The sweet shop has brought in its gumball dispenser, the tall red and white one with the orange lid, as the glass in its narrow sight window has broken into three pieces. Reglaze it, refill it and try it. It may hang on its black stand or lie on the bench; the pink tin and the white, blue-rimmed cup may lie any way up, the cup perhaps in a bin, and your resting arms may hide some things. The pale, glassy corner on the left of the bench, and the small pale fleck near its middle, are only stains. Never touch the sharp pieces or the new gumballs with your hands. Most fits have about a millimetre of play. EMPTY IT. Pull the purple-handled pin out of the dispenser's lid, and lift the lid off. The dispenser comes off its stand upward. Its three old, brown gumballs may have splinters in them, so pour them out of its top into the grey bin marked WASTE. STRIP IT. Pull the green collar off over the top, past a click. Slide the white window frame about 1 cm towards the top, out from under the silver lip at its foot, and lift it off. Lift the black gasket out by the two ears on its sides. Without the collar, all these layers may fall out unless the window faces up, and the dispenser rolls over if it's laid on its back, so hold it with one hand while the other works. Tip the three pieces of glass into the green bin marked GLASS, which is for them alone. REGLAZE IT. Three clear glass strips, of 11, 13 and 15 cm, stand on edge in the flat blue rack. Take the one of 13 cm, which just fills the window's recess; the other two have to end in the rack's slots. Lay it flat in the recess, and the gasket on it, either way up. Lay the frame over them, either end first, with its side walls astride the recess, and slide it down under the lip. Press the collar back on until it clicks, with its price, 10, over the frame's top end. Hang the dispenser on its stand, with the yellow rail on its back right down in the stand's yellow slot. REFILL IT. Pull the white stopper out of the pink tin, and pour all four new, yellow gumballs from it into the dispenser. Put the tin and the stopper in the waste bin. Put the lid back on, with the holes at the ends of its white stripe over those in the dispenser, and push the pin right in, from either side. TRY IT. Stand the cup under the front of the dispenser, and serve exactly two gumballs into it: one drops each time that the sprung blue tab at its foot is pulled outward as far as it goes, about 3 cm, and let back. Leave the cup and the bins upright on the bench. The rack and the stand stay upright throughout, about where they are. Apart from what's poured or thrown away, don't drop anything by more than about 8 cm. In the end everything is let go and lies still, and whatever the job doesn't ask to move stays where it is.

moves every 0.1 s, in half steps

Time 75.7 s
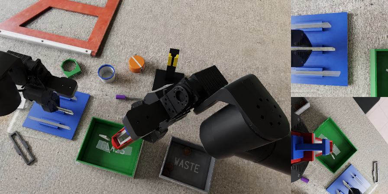C566 R492649295462592498450481585052e588612252 L417686324490599503473501404005e365598268

hold
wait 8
L500480498
L500458498
L493438514508498498495
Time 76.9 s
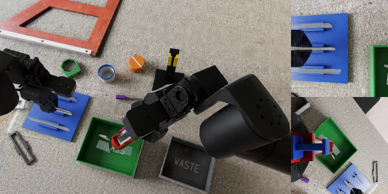C566 R492649295462592498450481585052e588612252 L416682323490599503473500404005e364597266

L487430527514494499495
L469446546526486498495
L456464563538480498495
L432478576549472500495
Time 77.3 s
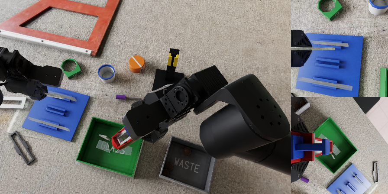C566 R492649295462592498450481585052e588612252 L409673334489597524484522404005e361593261

L424484584555468498495
L420502583555466498495
L421520580553466499495
L430532566545472501495
